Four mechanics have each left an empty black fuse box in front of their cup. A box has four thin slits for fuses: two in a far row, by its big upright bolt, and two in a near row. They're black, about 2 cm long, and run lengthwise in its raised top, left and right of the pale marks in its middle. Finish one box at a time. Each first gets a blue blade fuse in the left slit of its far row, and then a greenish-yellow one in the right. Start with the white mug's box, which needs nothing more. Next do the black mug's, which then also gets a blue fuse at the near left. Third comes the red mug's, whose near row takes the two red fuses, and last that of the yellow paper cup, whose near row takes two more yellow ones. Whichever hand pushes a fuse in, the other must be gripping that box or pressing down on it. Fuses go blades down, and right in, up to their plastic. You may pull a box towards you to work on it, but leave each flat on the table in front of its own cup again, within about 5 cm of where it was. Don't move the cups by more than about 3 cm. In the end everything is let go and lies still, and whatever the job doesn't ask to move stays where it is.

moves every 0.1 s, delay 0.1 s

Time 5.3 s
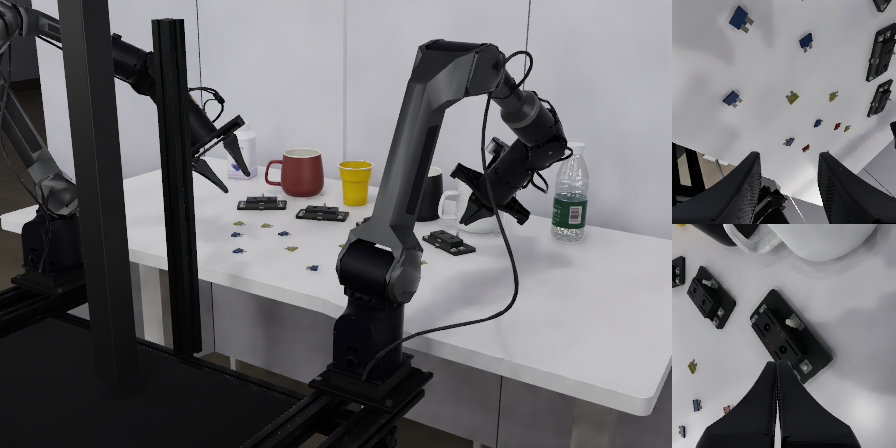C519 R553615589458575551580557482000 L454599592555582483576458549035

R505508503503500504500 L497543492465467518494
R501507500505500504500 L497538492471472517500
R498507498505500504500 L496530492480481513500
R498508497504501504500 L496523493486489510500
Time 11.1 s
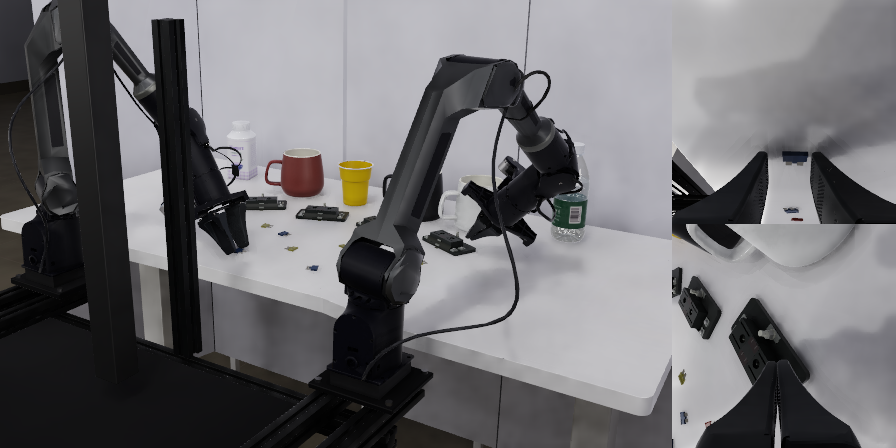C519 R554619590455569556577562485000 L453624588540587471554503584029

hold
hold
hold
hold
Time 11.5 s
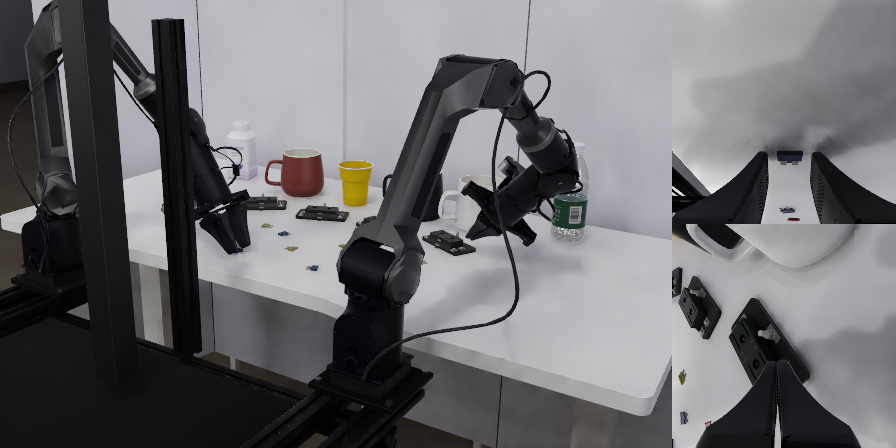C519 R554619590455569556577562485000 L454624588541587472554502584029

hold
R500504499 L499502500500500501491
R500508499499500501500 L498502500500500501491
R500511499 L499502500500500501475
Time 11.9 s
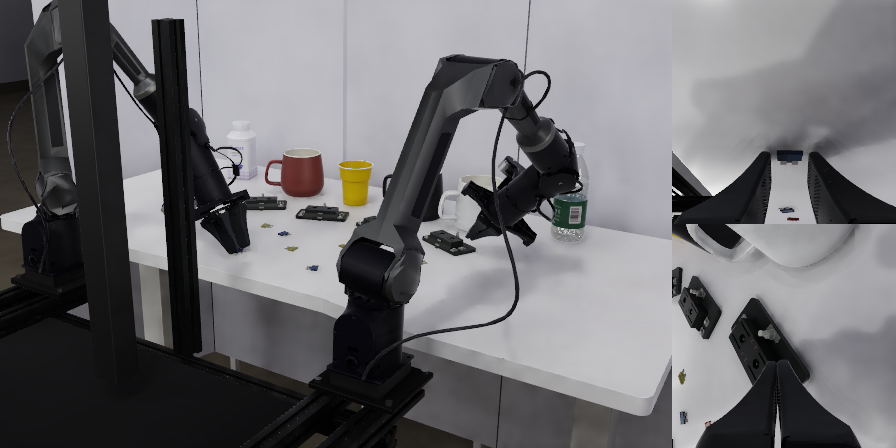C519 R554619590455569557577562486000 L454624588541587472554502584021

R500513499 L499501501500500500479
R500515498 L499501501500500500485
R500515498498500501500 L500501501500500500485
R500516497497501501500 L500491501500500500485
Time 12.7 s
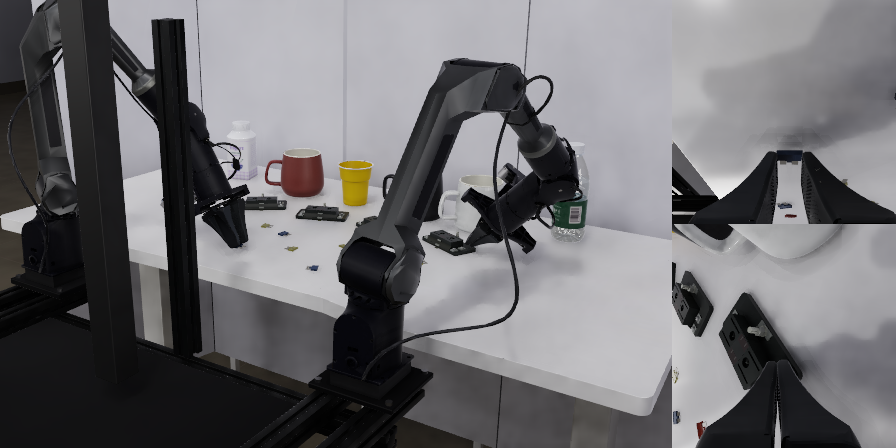C519 R554624589454569555576563485000 L455620589541587474554500584016

R499526490493500500500 L557465505522530488490
R500524491494500500500 L563468506531539490490
R500523492494500500500 L559475506536541493490
R500509497497501500500 L554482506539541496490
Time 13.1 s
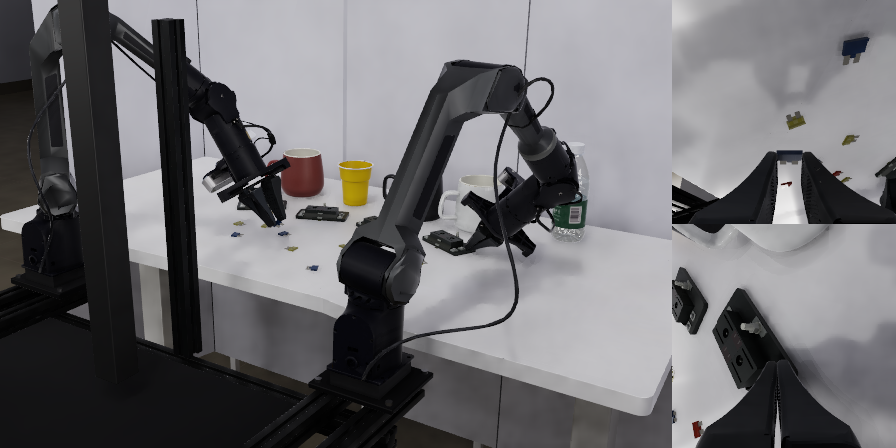C519 R554624589453570555576563485000 L475611591544588484578471555016

R501496503501501500500 L552484507541540497490
R501498503 L552486509543539498490
L553487510545537497490
L554488511546536498490
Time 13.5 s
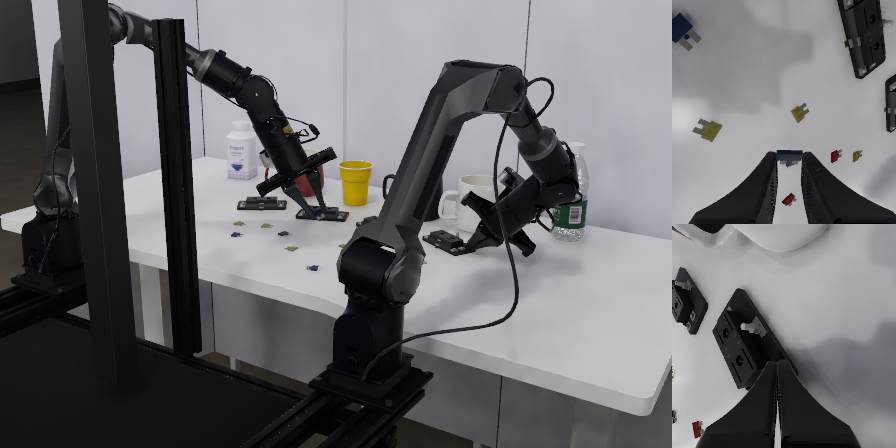C519 R554624589453570555576563485000 L493608592544590505590456497016

L555488512547534498490
L559488513549532498490
L562488513550531497490
L569490514551529496490
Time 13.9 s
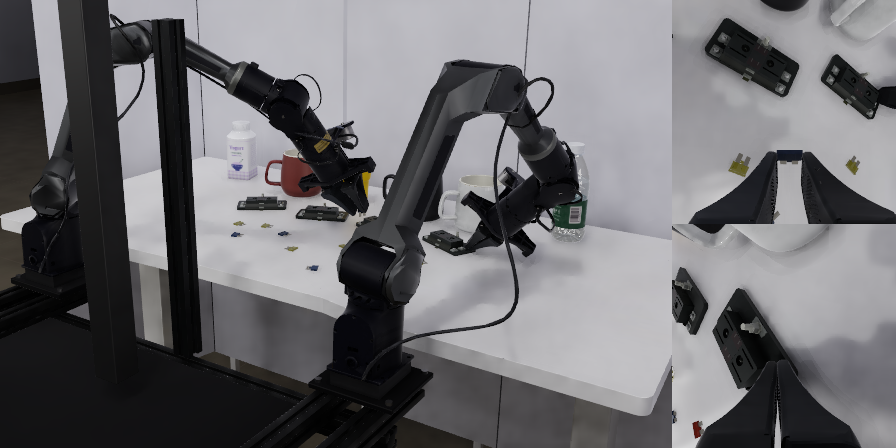C519 R554624589454570555576563485000 L512608594553579530576471442016

L575491515550527495490
L568493514539519493490
L560494513528512492490
L541492510516505493490
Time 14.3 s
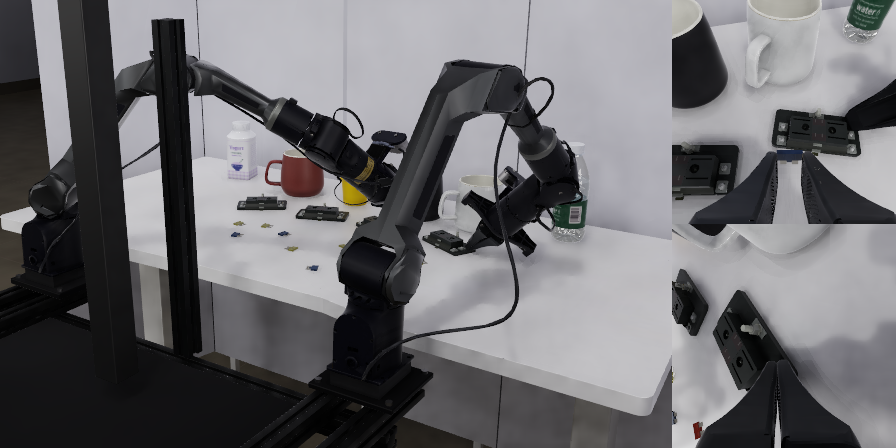C519 R554624589454570555576563485000 L534611597566559546556501417016

L528490508508501494490
R500502499 L517492509504500494490
R500505498 L512494511503500494490
R500504498 L509496512503500494490
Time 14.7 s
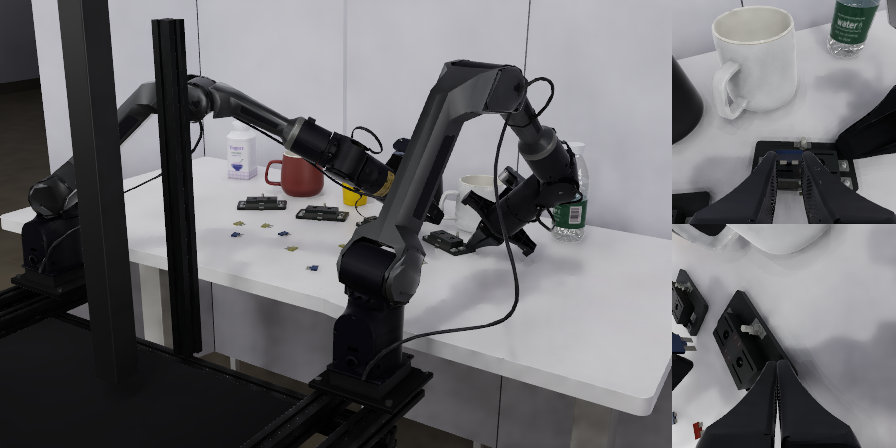C519 R554624589454569555576563485000 L540613597570554547553503416016

R500504498 L508496512502500494490
R499504498 L505494512502500495490
R499504498 L503492511502499497490
R499504498 L502492510501498498490
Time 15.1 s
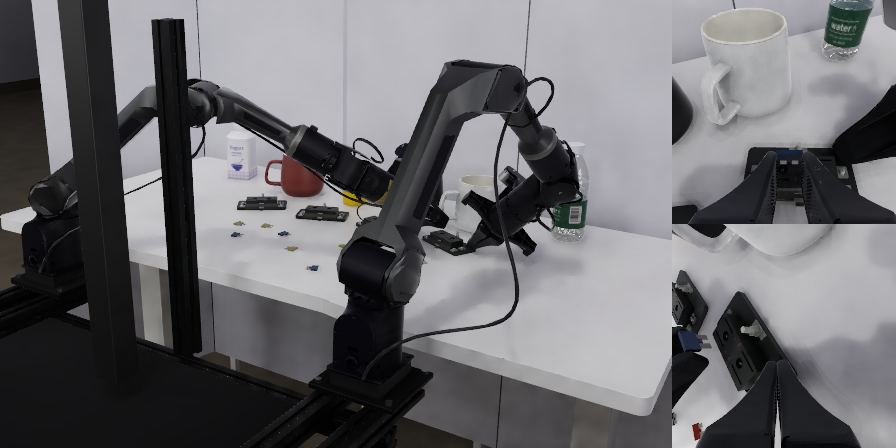C519 R555624590454569555576563485000 L542614597573551545551502414016

R499504498 L501491509501498498490
R499504498 L501490509501498498490
R499504498 L501489509501498497490
R499503498 L501489509501498498490
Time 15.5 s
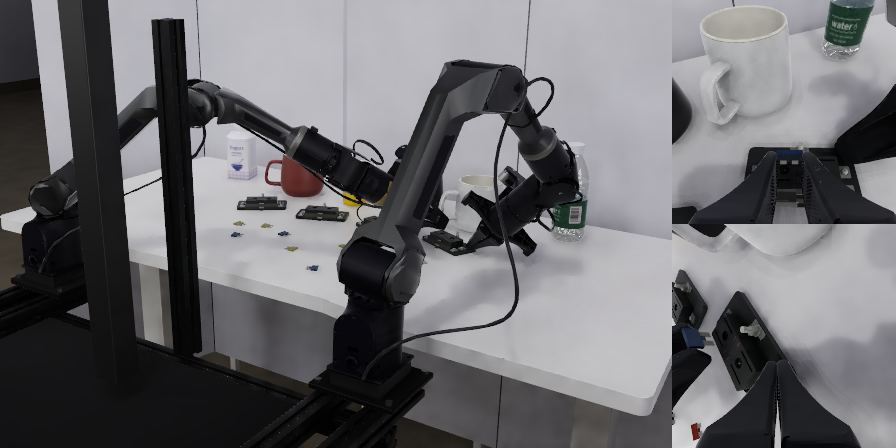C519 R554624590454570555577562485000 L542615598573551545551502414016

R499503498 L501489509501498498490
R499503498 L501489509502498498490
R499502499 L501489509501498498490
R499502499 L501489509501498498490
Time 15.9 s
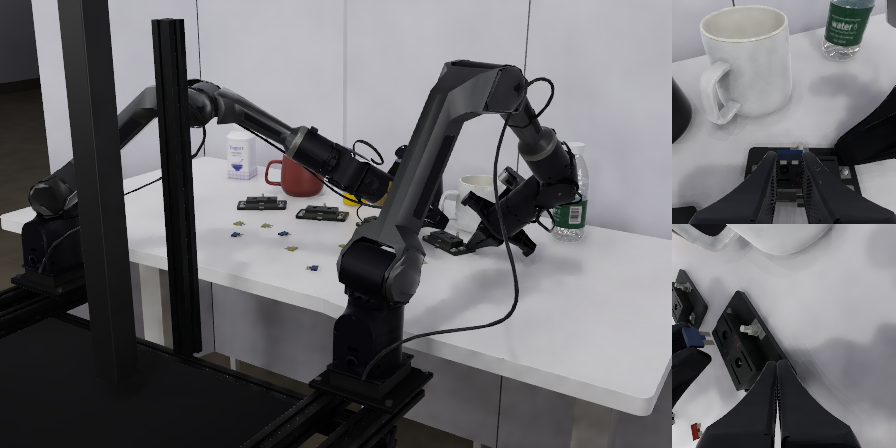C519 R554624590454569556577563485000 L542615598573551545551502414016

R499503498 L501489509501498498490
R499503498 L501489509501498498490
R499503498 L501489510501498498490
R500502498 L501489509501498498490
R500502498 L501489509501498498490
R499502499 L501489509501498498490
R500501499 L501496513
R500499500500500500500 L501503517501499499490
L502504514
L502504512
L501500508
L501496506
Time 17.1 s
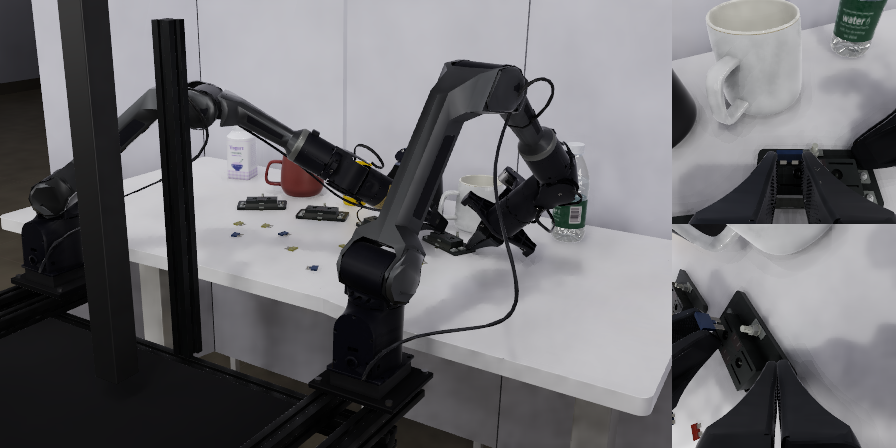C519 R554624590454569556577563485000 L542618601573552545552502414016

L502494504
L502494504
L501494505
L501494505
L501493505
L501494505
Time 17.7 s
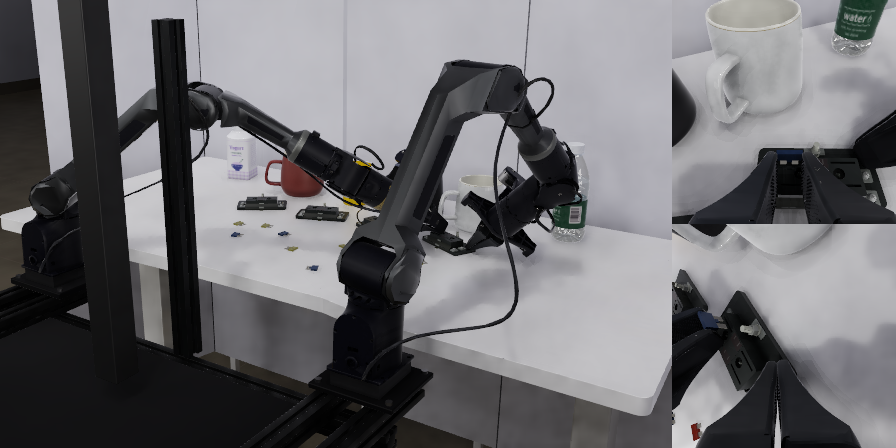C519 R554624590454569556577563485000 L542617601573552545552502414016

L501494505
L501494505
L501494505
L501494505
L501494505
L501496502500500498490
L502498500
L501499498
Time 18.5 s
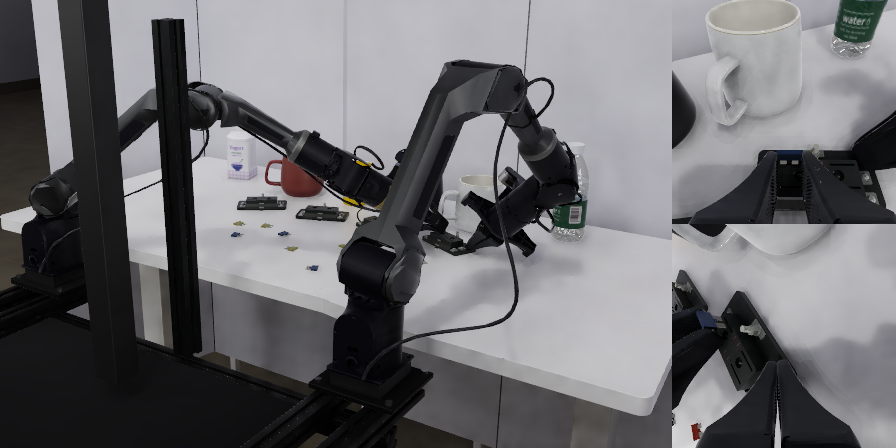C519 R554624590454569556577563485000 L543617601574551545551502414016

hold
hold
hold
hold
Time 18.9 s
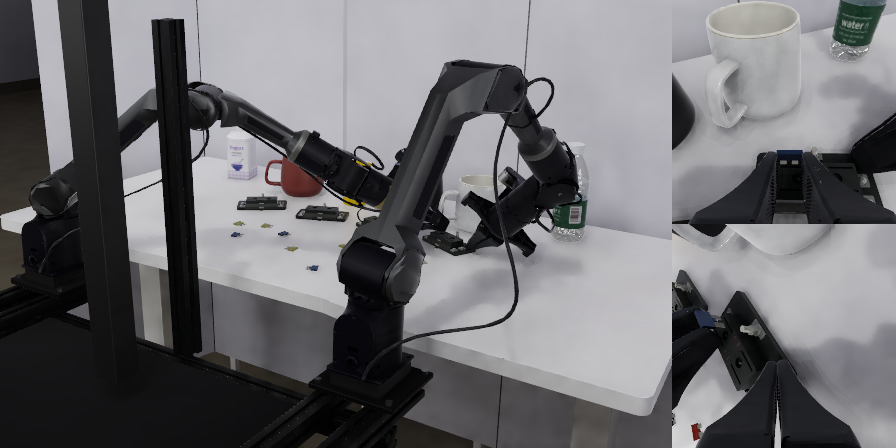C519 R554624590454569556577563485000 L543617601574550545551501414016

R500510496497499500500 L499503499499501501490
R499520492495499500500 L499504498
R499525489493499500500 L500504498
R499531487492499500500 L500503499
R499530488492499500500 L501503499500501500490
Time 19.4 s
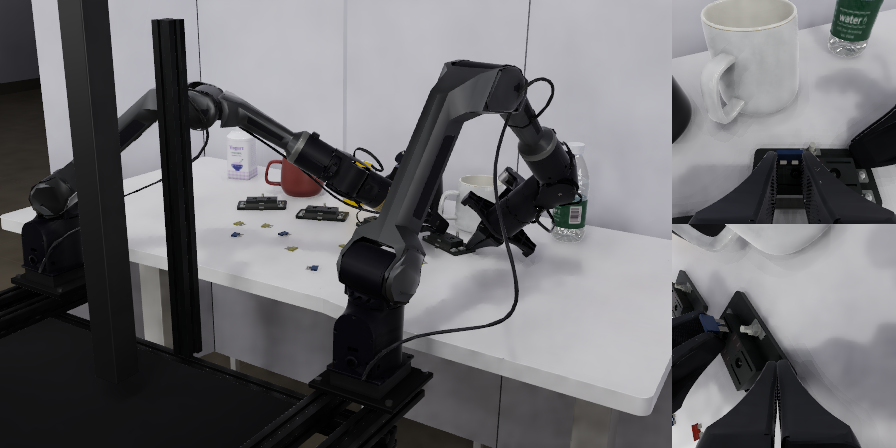C519 R554624590454569556576563485000 L543618600574551544551501414016

R498528488493499500500 L501504500
R497528488493499500500 L501505500501501499490
R497528488493498500500 L501505500
R497528488493498500500 L500506500
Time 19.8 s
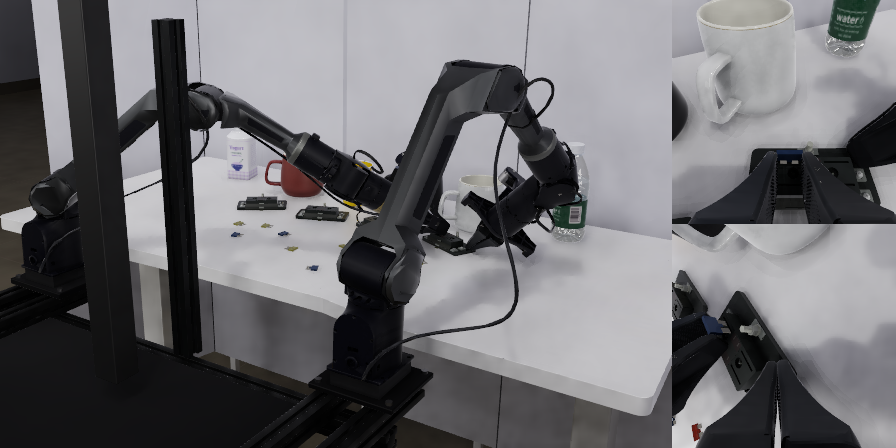C519 R554624590454569556576563485000 L543618600575550544550501413016

R497528488493499500500 L500506500500500501490
R497528488493499500500 L500504500
R497528488493498500500 L500503500
R498511495497499500500 L500502500
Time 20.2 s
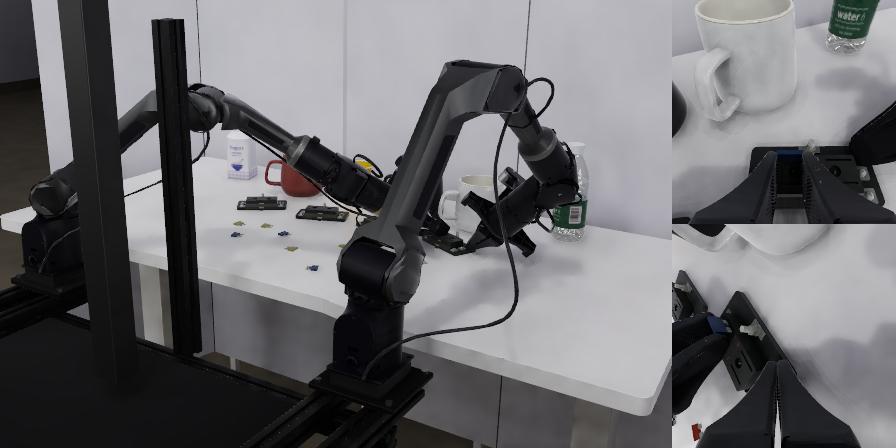C519 R554624590454569556576563485000 L543619600575550544550502413016

R499494502502500500500
R499496502
hold
hold
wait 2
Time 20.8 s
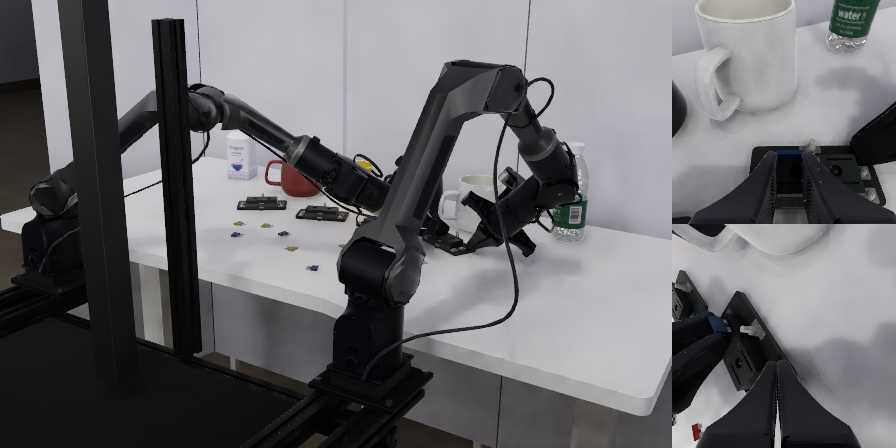C519 R554624590454569556576563485000 L543619600575550544550501413016

R500510496498499500500 L500501500500499500514
R499520491495499500500 L500501500500500500508
R499526489493499500500 L499500500500500500505
R499531487492499500500 L499499501
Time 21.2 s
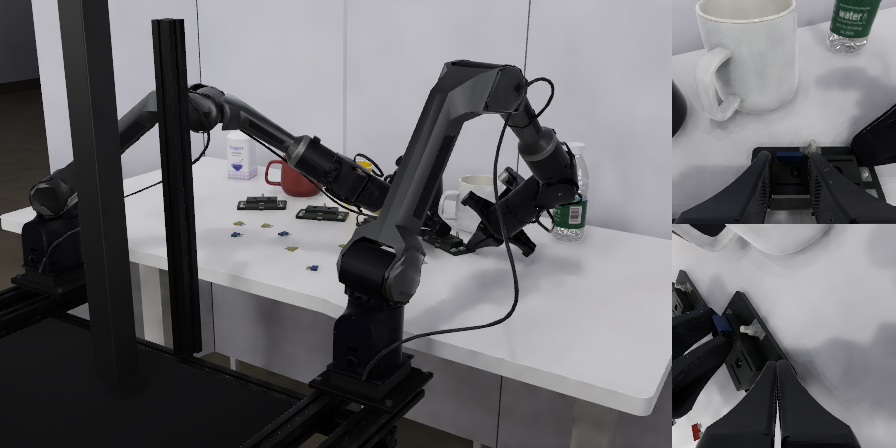C519 R554624590454569556576563485000 L543619600575550544550501413025

R498529488492499500500 L497492499
R497528488493499500500 L496484499
R498511495497499500500 L494475498
R499494502502500501500 L494466497
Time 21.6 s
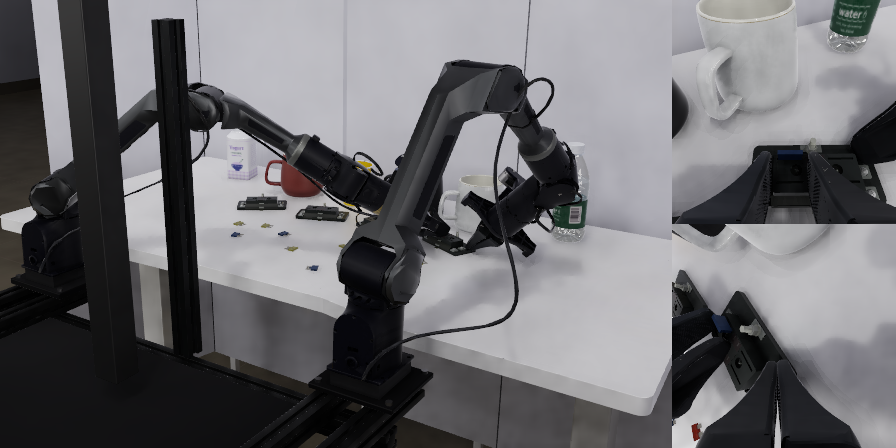C519 R554624590454569556576563485000 L542618600574552543550501413025

R499497501 L487468500500499500500
L480475503499497501500
L457483510487487503500
L438486517474477504500
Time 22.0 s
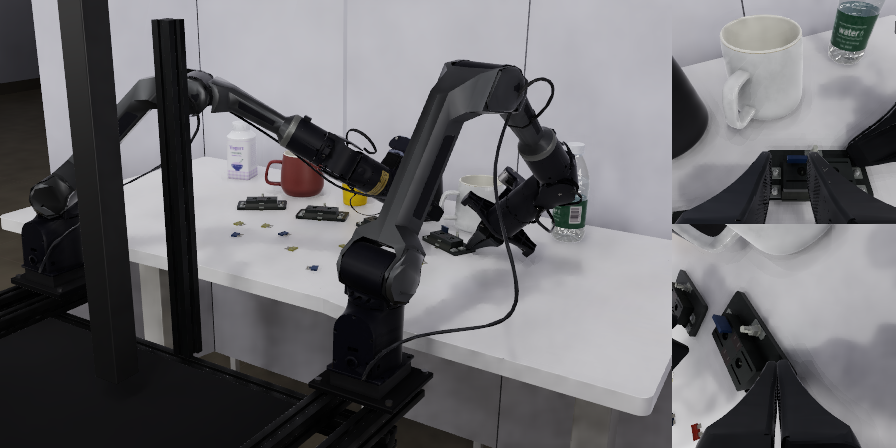C519 R554624590454569556577563485000 L536611601572554544552500415025

L431489520463468503500
L433492522459464501500
L438498520457462501500
L441502517457462501500
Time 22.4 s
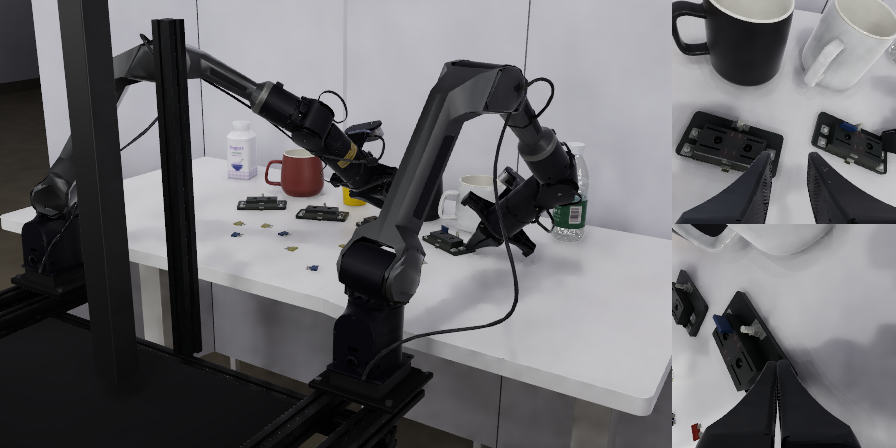C519 R554624590454569556577563486000 L515608608553575539580470448025

L445503514457462500500
L446504512457462500500
L449504510457462498500
L450504510457462498500
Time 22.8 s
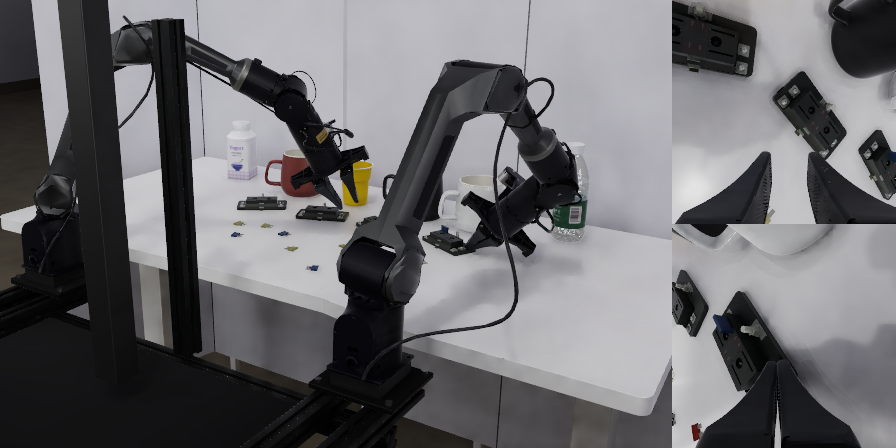C519 R554624590454569556577563486000 L497611613539590520591460506025

L451505509458461498500
L451505508459460498500
L450506508460459497504
L449507509461459497500
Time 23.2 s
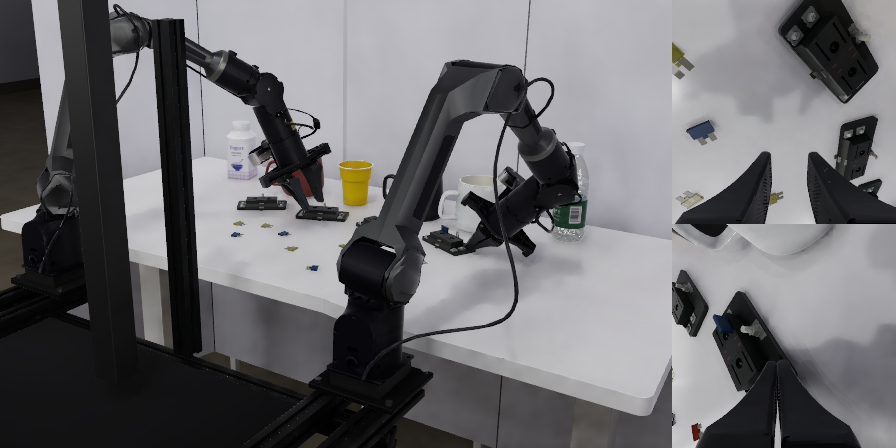C519 R554624590454569556577563486000 L481614618537593494573475563026

L452507509468464498500
L456506509475469499500
L466503505485480500500
L476502502491488500500
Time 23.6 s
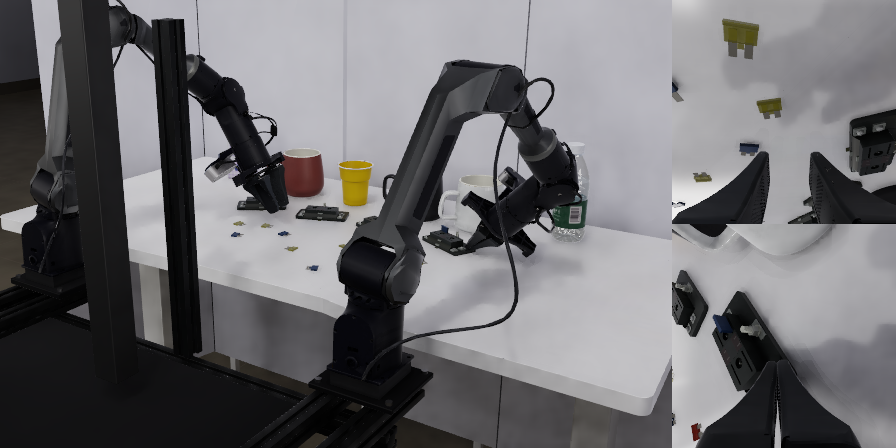C519 R554624590454569556577563486000 L466617623543588483542497590028

L487504499495495499500
L493506497497498498500
L496507497498500498500
L498508498499500498500
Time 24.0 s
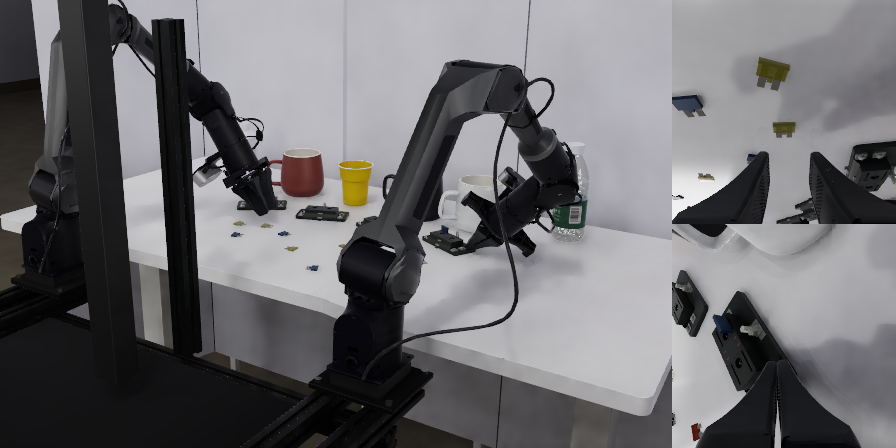C519 R554624590454569556577563486000 L463618623545587480539501592028

L498507499
L498505499
L498503498
L497503498
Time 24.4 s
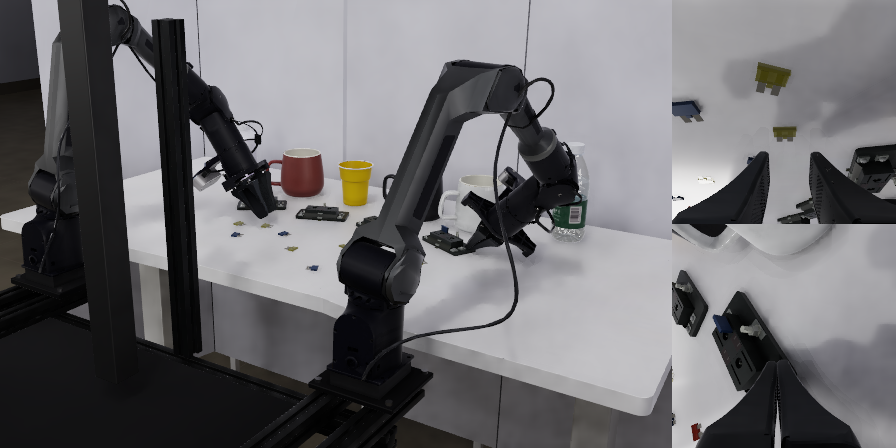C519 R554624590454569556577563486000 L464619623547586480539500592028

L497503498
L498503498
L498503498
L497503498
L498502498
L498502498
L497503498
L498502498
L498503498
L497507497498499501500
L496512496497498502500
L496515496497498502500
L497515497498499502500
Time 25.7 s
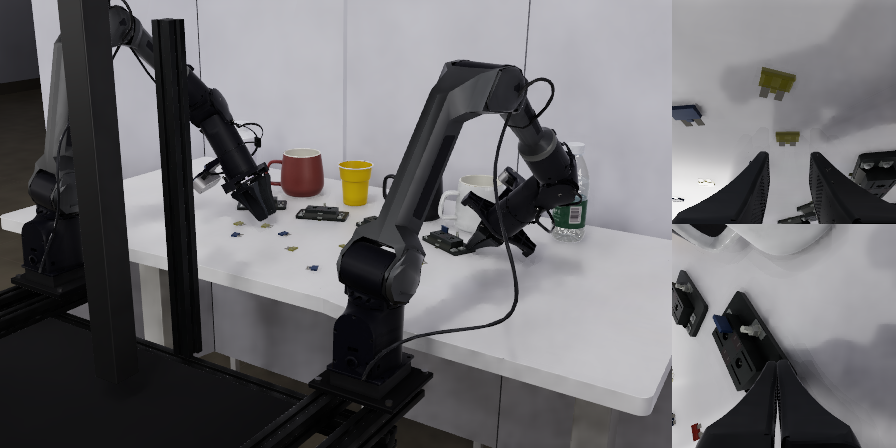C519 R554624590454569556577563486000 L463621622546586479538502592028

L496514497
L495513497498500502500
L496507498
L498503498499500501500
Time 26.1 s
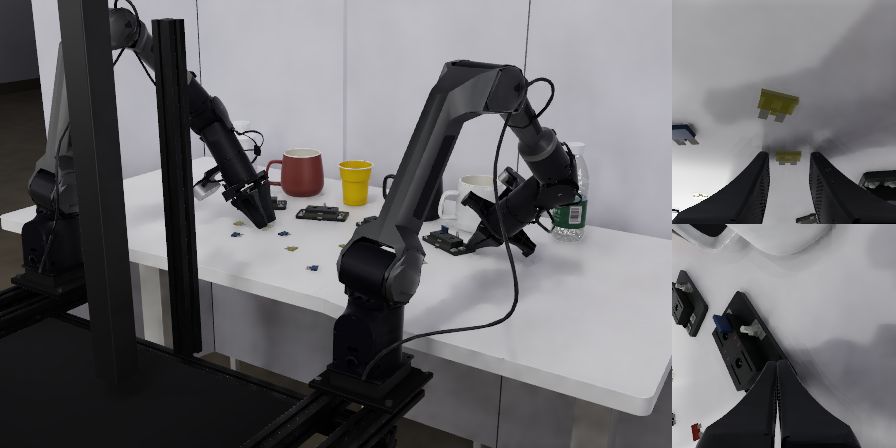C519 R554624590454569556577563486000 L463624623546586479538502593028

L498503498
L498503498
L498503498
L498503498
L498503498
L498503498
L498503498
L498503498
L498502498
L498502498
L498502498
L498502498
L498502498
L498502498
L499502499
L499502499
L499502499
L499502498
L499502499499500500493
L499503500500500501493
L498503500500501501475
L499502499500501501479
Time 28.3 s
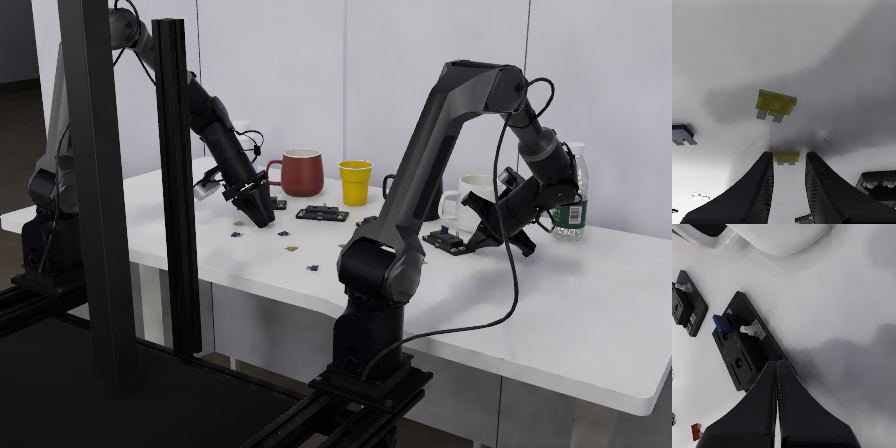C519 R554624590454569556576563486000 L463624623546586480538502593016

L499502499500500500485
L499501499500500500485
L500492499500500500485
L500482499
L507478496502503498490
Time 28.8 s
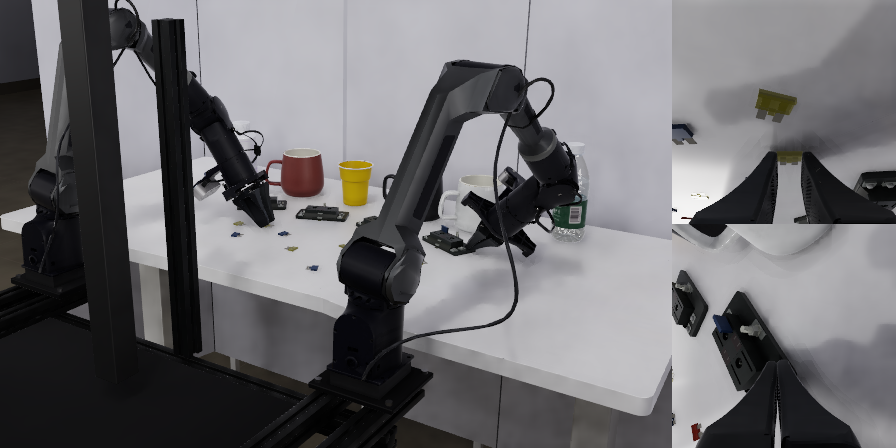C519 R554624590454569556576563486000 L463624623545587479537504593016

L516474494505507496490
L538466489516521493490
L555460481525535493490
L561462477534544494490
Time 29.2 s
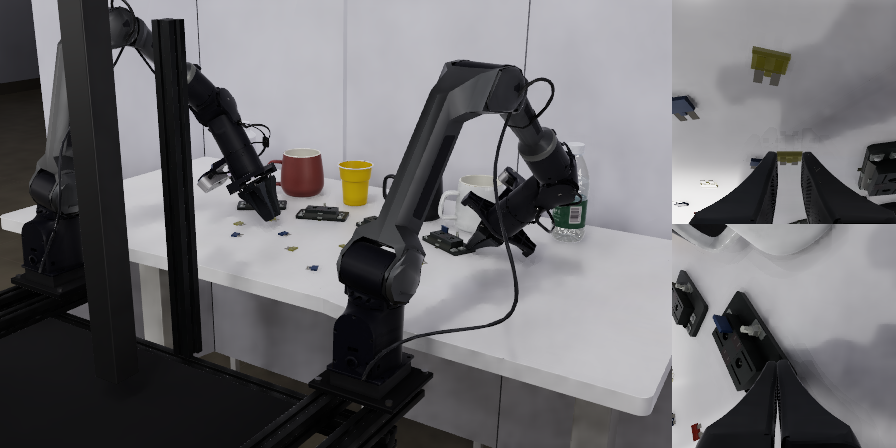C519 R554624590454569556576563486000 L471617619543588481554492584016

L559468477537546496490
L554476479539545498490
L553479481541544499490
L553481482543543499490
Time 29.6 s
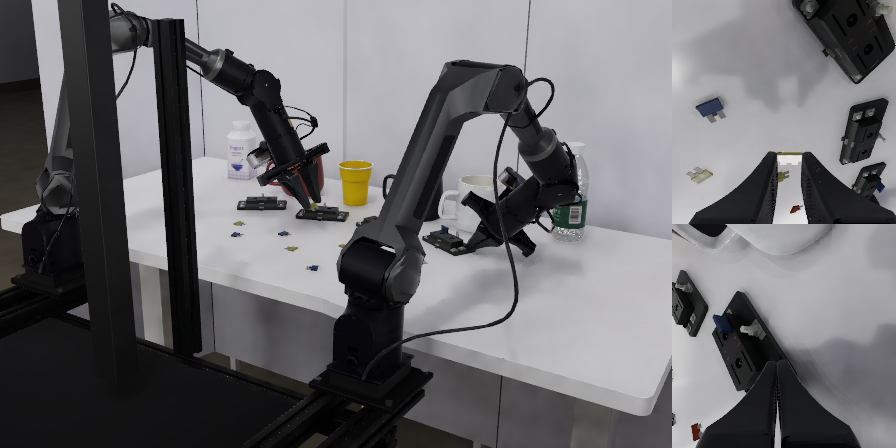C519 R554624590454569556576563486000 L489611611537593496587467537016

L554481481544543499490
L556482481545541498490
L559481480546541498490
L562482479547540497490
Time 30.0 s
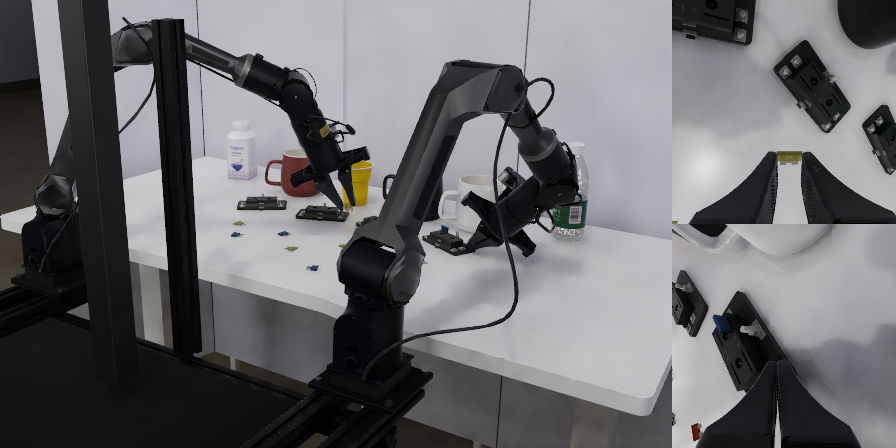C519 R554624590454569556576563486000 L505610605539589523591466476016

L565482477547539496490
L571484474548538495490
L577485470548537493490
L572487472537528491490
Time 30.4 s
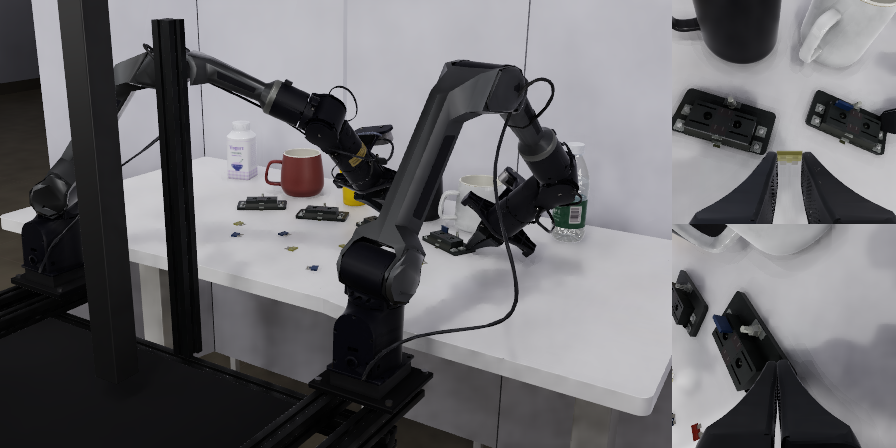C519 R554624590454569556576563486000 L527610598554571545570492429016

L563488474526520490490
L544488482513511491490
L529487487506506492490
L519488493502505492490
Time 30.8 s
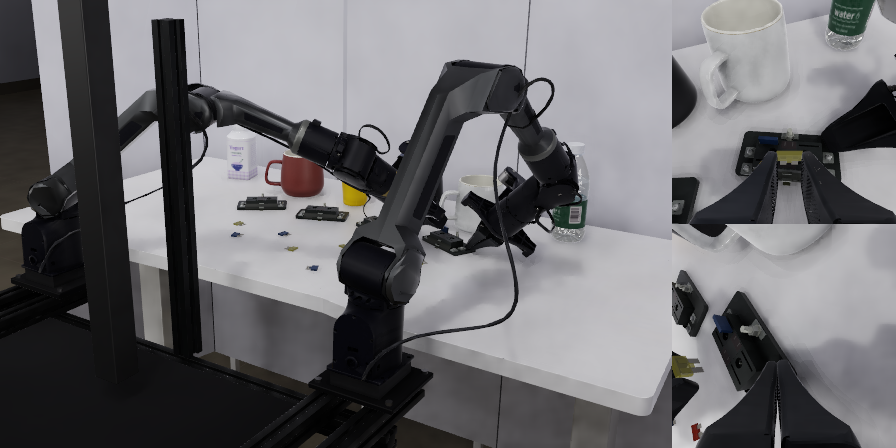C519 R554624590454569556576563486000 L542613592566557549557505418016

L515490497502505492490
L513492498501504492490
L510494501501503494490
L507493500500503495490
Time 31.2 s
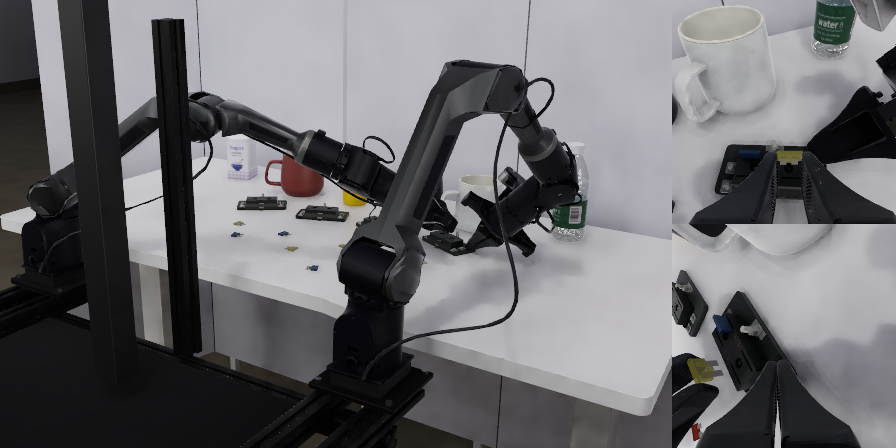C519 R554624590454569556576563486000 L545614591571552548554504416016

L505491500500502496490
L504488500499501497490
L503487499
L503487499
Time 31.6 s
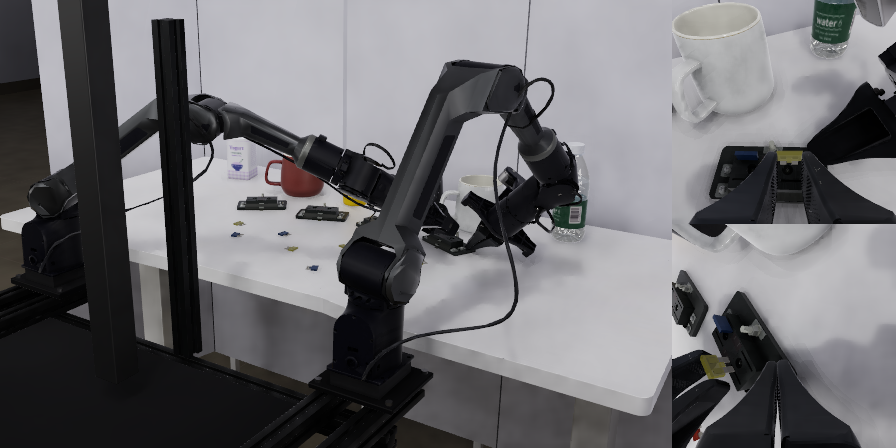C519 R554624590454569556576563486000 L546616592571552548554504416016

L503487499499501497490
L503486499499501497490
L503486499499501497490
L503487499
L503487498
L503487498
L503486499
L503486499
L505492499499503497490
L506499499498504497490
L506498498498504497490
L505496499499503498490
